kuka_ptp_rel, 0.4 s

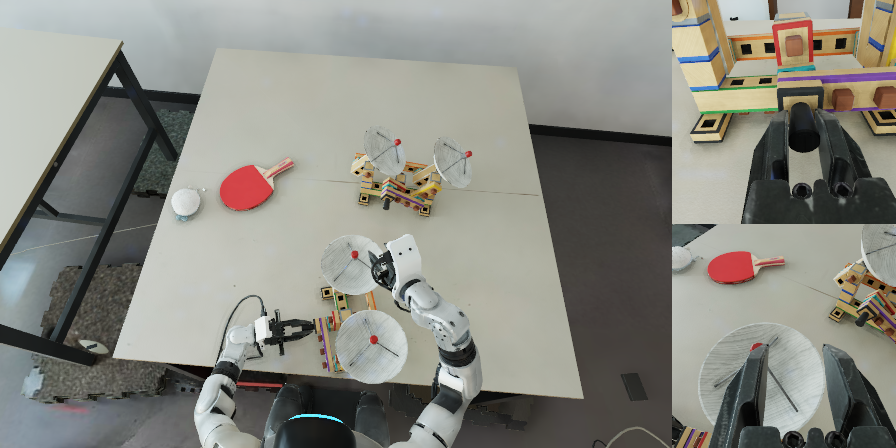R joints -76 -49 12 5 84 74 -17, 402 -91 311, 80 46 -39, 50 -87 -1, 35. L joints -30 35 -39 44 -51 -32 -71, 289 61 66, 23 -97 -1, -97 -23 -1, 18. Camera 65 -12 1050, 47 2 -88, 6 -100 1

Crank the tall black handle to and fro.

R: GRIP(36.4)
L: PTP_REL {A1 -4.71, A2 -2.27, A3 1.26, A4 7.71, A5 0.00, A6 -2.54, A7 -3.99}
L: GRIP(0.0)
